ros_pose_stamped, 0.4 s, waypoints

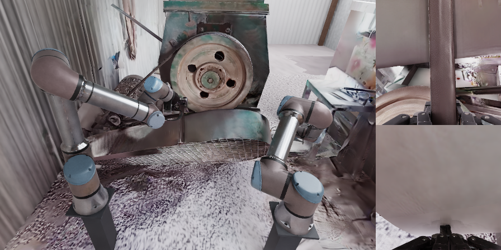R 638 -401 362, -22 91 -34, 89 33 30, 0. L 502 82 766, 63 -39 -67, 25 92 -30, 33. Camera -596 -49 1368, 83 8 -55, 9 -100 1
right_pose: {position: {x: 0.6383, y: -0.4006, z: 0.3617}, orientation: {x: -0.395, y: -0.718, z: -0.422, w: 0.387}}
right_gripper: {position: 0.0000}
left_pose: {position: {x: 0.5019, y: 0.0818, z: 0.7663}, orientation: {x: 0.062, y: 0.913, z: -0.187, w: 0.357}}
left_gripper: {position: 0.0331}

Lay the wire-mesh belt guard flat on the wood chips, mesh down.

right_pose: {position: {x: 0.6391, y: -0.3993, z: 0.3361}, orientation: {x: -0.396, y: -0.716, z: -0.425, w: 0.387}}
left_pose: {position: {x: 0.5039, y: 0.0799, z: 0.7480}, orientation: {x: 0.059, y: 0.909, z: -0.198, w: 0.361}}
left_gripper: {position: 0.0000}
